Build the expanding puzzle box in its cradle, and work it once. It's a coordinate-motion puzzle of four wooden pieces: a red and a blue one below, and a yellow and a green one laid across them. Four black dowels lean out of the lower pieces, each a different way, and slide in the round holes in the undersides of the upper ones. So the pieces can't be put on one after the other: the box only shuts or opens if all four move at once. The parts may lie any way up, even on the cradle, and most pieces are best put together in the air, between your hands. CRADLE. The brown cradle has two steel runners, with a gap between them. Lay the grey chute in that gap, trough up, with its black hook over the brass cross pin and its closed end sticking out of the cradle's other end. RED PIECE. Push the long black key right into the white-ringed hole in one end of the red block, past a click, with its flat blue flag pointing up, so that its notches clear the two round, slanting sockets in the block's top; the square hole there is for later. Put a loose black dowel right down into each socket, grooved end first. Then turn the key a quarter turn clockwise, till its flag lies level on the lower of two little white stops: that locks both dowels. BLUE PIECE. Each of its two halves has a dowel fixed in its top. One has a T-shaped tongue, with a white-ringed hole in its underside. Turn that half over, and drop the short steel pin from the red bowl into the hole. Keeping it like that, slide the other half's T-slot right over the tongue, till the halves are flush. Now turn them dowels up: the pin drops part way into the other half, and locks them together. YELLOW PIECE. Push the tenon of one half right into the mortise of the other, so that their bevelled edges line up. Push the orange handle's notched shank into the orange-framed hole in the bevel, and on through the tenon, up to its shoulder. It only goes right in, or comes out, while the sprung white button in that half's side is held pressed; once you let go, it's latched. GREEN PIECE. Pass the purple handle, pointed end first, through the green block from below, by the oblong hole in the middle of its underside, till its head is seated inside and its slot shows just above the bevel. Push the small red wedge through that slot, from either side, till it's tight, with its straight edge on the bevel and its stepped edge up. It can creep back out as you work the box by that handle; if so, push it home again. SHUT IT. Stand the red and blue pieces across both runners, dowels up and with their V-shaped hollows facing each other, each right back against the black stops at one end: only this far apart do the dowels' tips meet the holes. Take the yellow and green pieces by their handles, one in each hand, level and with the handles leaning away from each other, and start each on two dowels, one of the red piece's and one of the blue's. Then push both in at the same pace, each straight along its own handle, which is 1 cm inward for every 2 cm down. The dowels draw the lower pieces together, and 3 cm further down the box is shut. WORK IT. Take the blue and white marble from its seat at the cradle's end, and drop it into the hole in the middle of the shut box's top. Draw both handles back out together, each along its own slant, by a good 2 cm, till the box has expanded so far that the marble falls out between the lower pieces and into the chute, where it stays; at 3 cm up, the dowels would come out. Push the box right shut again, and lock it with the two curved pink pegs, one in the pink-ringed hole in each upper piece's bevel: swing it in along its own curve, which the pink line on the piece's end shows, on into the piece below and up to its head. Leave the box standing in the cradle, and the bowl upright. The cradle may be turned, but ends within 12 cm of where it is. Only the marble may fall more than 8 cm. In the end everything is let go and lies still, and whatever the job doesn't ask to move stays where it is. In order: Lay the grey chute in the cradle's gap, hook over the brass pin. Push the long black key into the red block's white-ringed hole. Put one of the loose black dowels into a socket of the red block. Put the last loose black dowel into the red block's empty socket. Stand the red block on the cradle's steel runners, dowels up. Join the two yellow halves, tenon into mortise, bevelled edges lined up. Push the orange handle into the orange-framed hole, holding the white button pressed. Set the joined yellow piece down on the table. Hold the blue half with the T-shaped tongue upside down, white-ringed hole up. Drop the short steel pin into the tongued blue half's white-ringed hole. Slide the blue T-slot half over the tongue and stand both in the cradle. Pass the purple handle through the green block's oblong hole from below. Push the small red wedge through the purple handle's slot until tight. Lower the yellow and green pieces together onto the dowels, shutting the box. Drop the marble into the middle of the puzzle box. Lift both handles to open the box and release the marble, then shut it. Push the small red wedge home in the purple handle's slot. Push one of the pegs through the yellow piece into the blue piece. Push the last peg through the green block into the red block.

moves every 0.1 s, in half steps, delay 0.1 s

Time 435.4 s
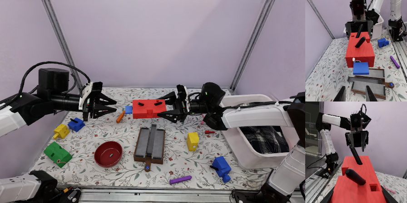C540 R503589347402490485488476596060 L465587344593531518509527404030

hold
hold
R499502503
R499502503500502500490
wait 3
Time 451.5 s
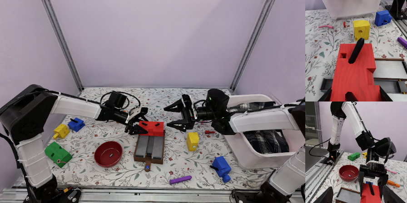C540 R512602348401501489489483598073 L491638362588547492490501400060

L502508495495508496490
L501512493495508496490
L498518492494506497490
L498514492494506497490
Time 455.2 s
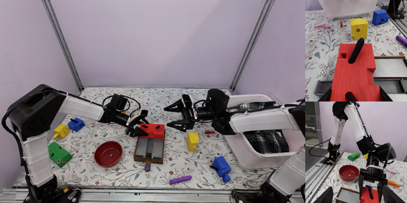C540 R512603348401501489489483598073 L492642362589545488487500401060

L497504499
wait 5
L501502497
L503504494
L502508492501502502490
L502510492
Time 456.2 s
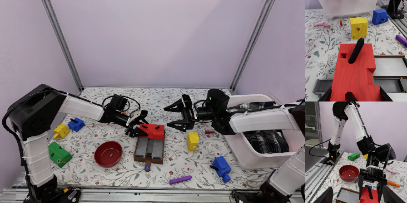C540 R512602348401501489489483598073 L492643362588545487487499401060

L505512493502502503490
L505516493
L505518493
L503518494
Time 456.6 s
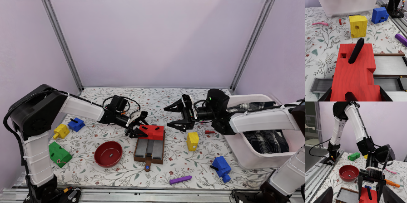C540 R512602348401501489489483598073 L491644361588546487486498401060

L504516495
L505518497
L505520497
L503520496
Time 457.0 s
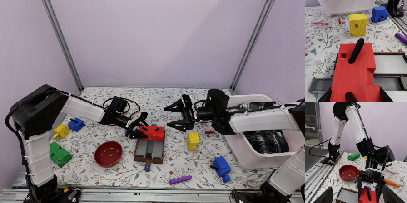C540 R512602348401501489489483598073 L491645361588545487486498401060

L503518496
L503516496
L503516496
L503516496
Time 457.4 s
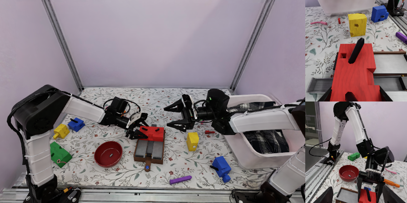C540 R512602348401501489489483598073 L492646361588545487486499401060

L503514496501500506490
L503516496501500506490
L503514496501500506490
L503514496501500506490
L503514496501500506490
L503514496501500506490
L501514497501500506490
L503514496501500506490
L501514497501498506490
L501514497501498506490
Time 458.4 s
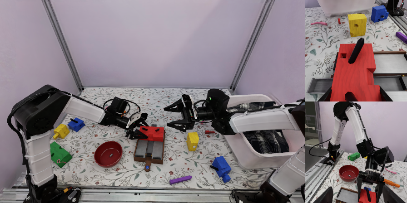C540 R512602348401501489489483598073 L492646361588545487485499401060

L501514497501498506490
L501514497501498506490
L501514497501498506490
L501514497501498506490
L501514497501498506490
L499514498499498507490
L497514499498498505490
L497514499498498505490
L497514502498498505490
L496514505498496505490
L495514507498496505490
L497514511498496505490
L496514514498496505490
L496514518498496505490
L497514520498496505490
L497514523498496505490
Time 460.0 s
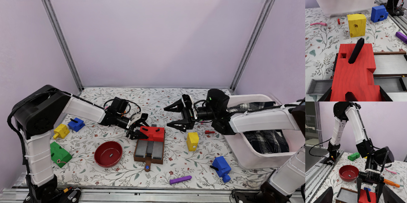C540 R512602348401501489489483598073 L492646361588545486485500401060

L497514523498496505490
L497514523499496507490
L496514521501496506490
L496514521501494506490
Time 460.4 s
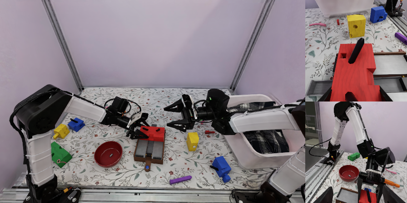C540 R512602348401501489489483598073 L493646361588544485483499401060

L495514519501494506490
L495514519501494506490
L495514519501494506490
L495514519501494506490
L493514520499494507490
L495514519501494506490
L495514519501494506490
L492512518499494507490
L494512515499494507490
L494512510501496506490
L493512508499496507490
L493512508500496509490
L492512507500496509490
L494512506500496509490
L494514506500496509490
L494514506500496509490
L494514506500496509490
L494514506500496509490
L494514506500496509490
L494514506500496509490
L494514506500496509490
L494514506500496509490
L494514506500496509490
L494514506500496509490
L494514506500496509490
L494514506500496509490
L496514509500496509490
L497514511500496509490
L496514514500496509490
L495514519500494509490
L496514521499494507490
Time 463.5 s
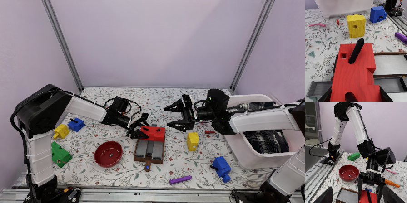C540 R512602348401501489489483598073 L493646361588544484483500401060

L497514523499494507490
L498514522499494507490
L499514523499494507490
L497514523500492509490
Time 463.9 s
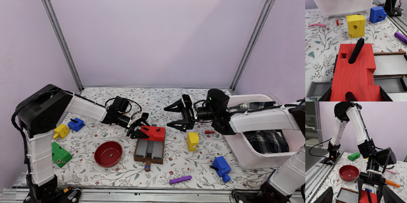C540 R512602348401501489489483598073 L493646362588544484482499402060

L497514523500492509490
L496514521500492509490
L496514521500492509490
L496514521500492509490
L496514521502492508490
L496514521502492508490
L496514521500492509490
L496514521500492509490
L496514521500492509490
L495512519502492508490
L492512518500492509490
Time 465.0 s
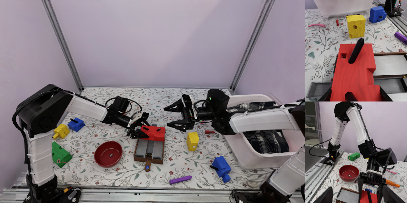C540 R512602348401501489489483598073 L493646362588544483482499402060

L491512517500492509490
L489512513500492509490
L488510511500492509490
L487510510499492507490
L486510508499492507490
L485512506500492509490
L485512506500492509490
L486512503499492507490
L489514501499494507490
L489514501500494509490
L488514502500494509490
L488514502499494507490
L488514502499494507490
L489514501499494507490
L488514502500494509490
L488514502500494509490
L488514502499494507490
L489514501499494507490
L490514503499494507490
L491514505500494509490
L492514507500494509490
L494514510499494507490
L495514512499494507490
L496514514500494509490
L498512517502494508490
L498512517501494506490
L498512517501492506490
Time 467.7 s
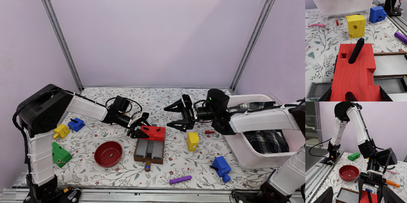C540 R512602348401501489489483598073 L493646362588544483481499402060

L498512517501492506490
L498512517499492507490
L498512517499492507490
L498512517501492506490
L498512517501492506490
L498512517501492506490
L497512515499492507490
L498512517501492506490
L495512516502492508490
L495512516500492509490
L494512515500492509490
L493512513500492509490
L489510513500490509490
L484510513500490509490
L484510512500490509490
L483510510500490509490
L481510511500490509490
L478510510500490509490
L478510510500490509490
L477510508500490509490
L477512508500490509490
L474512507500490509490
L474512507500490509490
L473512508500490509490
L474512507500492509490
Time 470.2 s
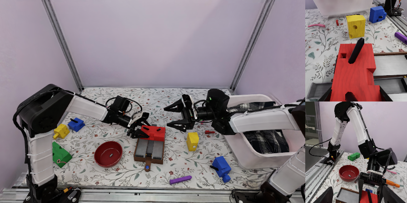C540 R512602348401501489489483598073 L493646362588544483481500402060

L474512507500492509490
L474512507500492509490
L474512507500492509490
L474512507500492509490
L474512507500492509490
L474512507500492509490
L474512507500492509490
L474510507500492509490
L474510507499492507490
L476506506501492506490
L478502505500494504490
L481498504502494503490
L483494503501496502490
L485492502503498501490
L487488501
L487484501503498498490
L489480501505500497490
L491478500504500495490
L491474500506500494490
L491470500505502493490
L493468499507502492490
L489468501507502492490
L486468503507500492490
L484468504507500492490
L482468505505500493490
L482468505505500493490
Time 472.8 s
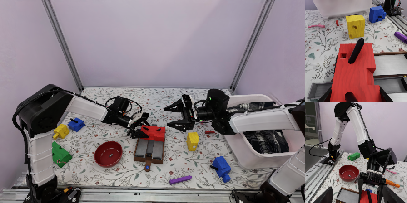C540 R512602348401501489489483598073 L493646362588544483481501402060

L481470506502500492490
L481470506502500492490
L481470506502498492490
L482470505502498492490
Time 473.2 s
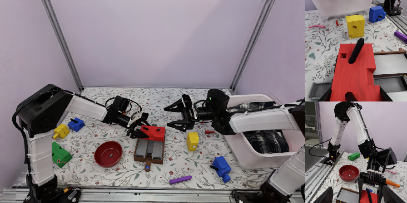C540 R512602348401501489489483598073 L493646362588544483481501402060

L482470505503498494490
L484470504503500494490
L484470504502500492490
L484470504502500492490
L484470504501498493490
L484470504501500493490
L484470504501500493490
L484470504501500493490
L484470504501500493490
L484470504501498493490
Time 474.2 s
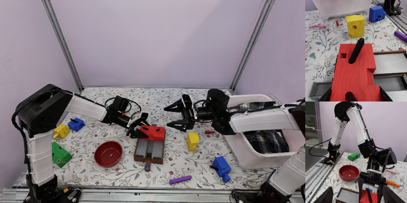C540 R512602348401501489489483598073 L492646362588544483481502402060

L488470502502500492490
L492470502503500494490
L497472504503500494490
L497472504503500494490
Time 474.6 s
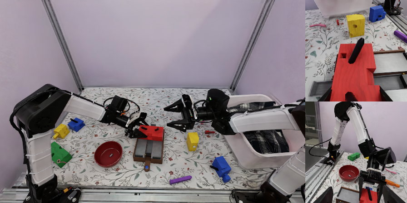C540 R512602348401501489489483598073 L491646362588544484481501402060

L497472504502500492490
L497472504502500492490
L497472504502500492490
L497472504502500492490
L497472504503500494490
L497472504503502494490
L502474503503502494490
L504476503503502494490
L504476503503502494490
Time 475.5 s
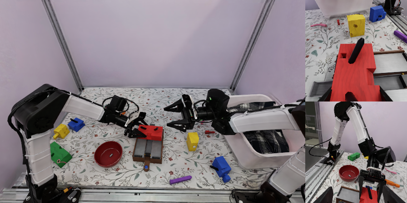C540 R512602348401501489489483598073 L490645362588544484482501402060

L504476503503502494490
L505478502503502494490
L506478499502502495490
L506482499501500497490
L506484499500498500490
L504488500499496503490
L504492500498494505490
L504496500498492505490
L504500500497492506490
L503504498498494505490
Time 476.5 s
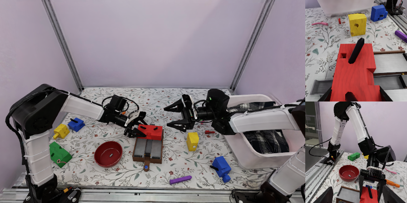C540 R512602348401501489489483598073 L490645363588546486484500401060

L505506497498496505490
L505508497500496504490
L505510497
L505514497
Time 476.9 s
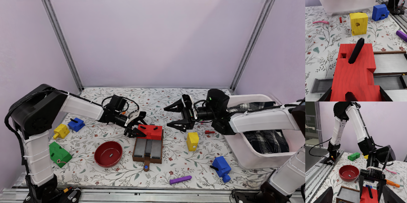C540 R512602348401501489489483598073 L489645363588547487486500401060

L507516496
L507518496
L507520496
L505520497
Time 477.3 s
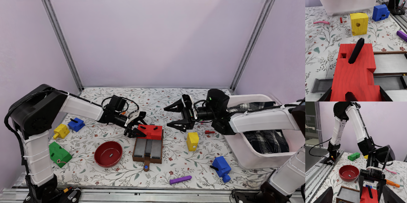C540 R512602348401501489489483598073 L489645363588546488486500401060

L505520497
L505520497498498505490
L507520496498498505490
L507520496498498505490
L505520497498498505490
L505520497498498505490
L507520496498498505490
L507520496498498505490
L507520496498498505490
L505520497
L505520497
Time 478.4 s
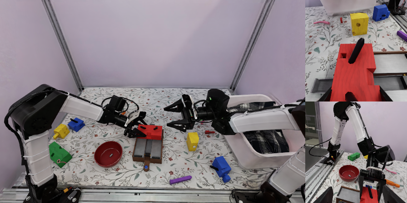C540 R512602348401501489489483598073 L490645363588546488487500401060

L503520498
L503520498
L503518498
L503518498
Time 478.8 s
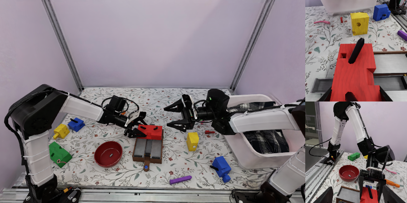C540 R512602348401501489489483598073 L490645363588546488487500401060

L503518498
L503518498
L503518498
L503518498
L502518499
L501514497
L502510499
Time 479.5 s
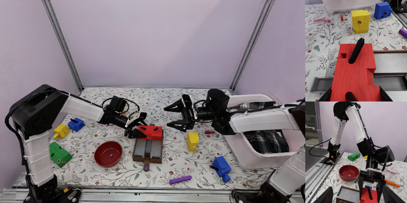C540 R512602348401501489489483598073 L490646363587548489488500401060

L502510499
L498510501
L497510502
L494510501497498502490
L493512499495496503490
L492512498495496503490
L489514497493494504490
L487514498493496504490
L487514498494498506490
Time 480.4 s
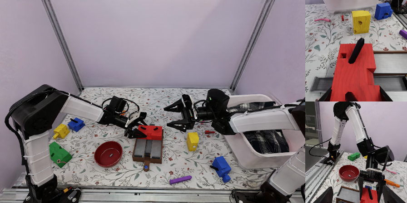C540 R512602348401501489489483598073 L490646363588547490489499401060

L486514496494502506490
L485514497494504506490
L485514497494504506490
L484514500494506506490
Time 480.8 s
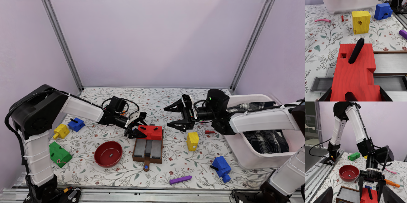C540 R512602348401501489489483598073 L490646363588547490488500401060

L486514499494502506490
L489514497495500507490
L489516497495498507490
L486516496495496507490
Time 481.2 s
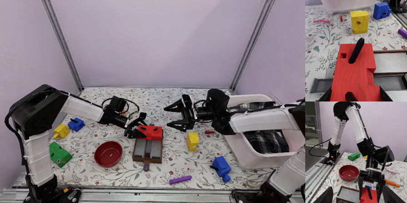C540 R512602348401501489489483598073 L490646363587547489487500401060

L489516497495496507490
L491516496496496509490
L494518497496496509490
L496518497496498509490
L495518498496498509490
L496518500496498509490
L496518500496498509490
L496518500496498509490
L496518500496498509490
L496518500496498509490
L496516500495498507490
L496516500497498506490
L495514498
L495514498
